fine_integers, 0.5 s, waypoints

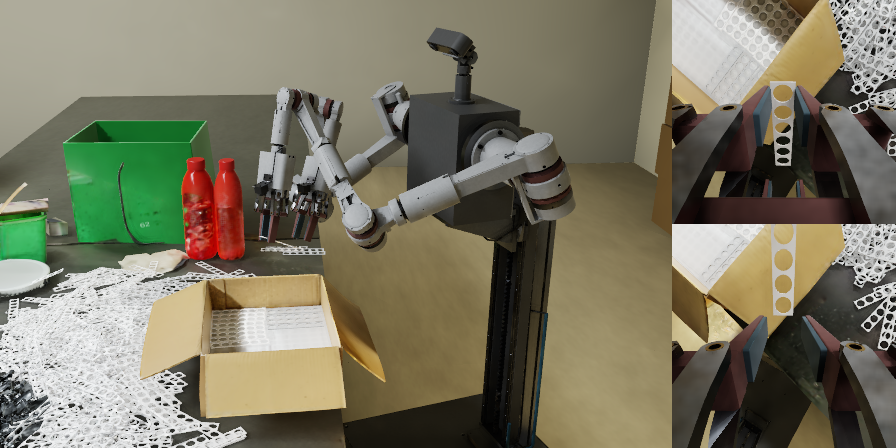R 429 25 181, 39 30 -87, 48 -87 -8, 31. L 529 78 211, 22 21 -95, 48 -87 -8, 20. Camera 941 1678 839, -32 -88 -34, -94 34 0
42898,2537,18105,-27755,-6845,-6879,3117,52899,7840,21077,-28731,-7150,-3999,1992

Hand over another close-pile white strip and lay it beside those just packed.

42920,2579,19032,-27733,-6844,-6936,3223,56929,19283,17949,-30278,21,519,1806
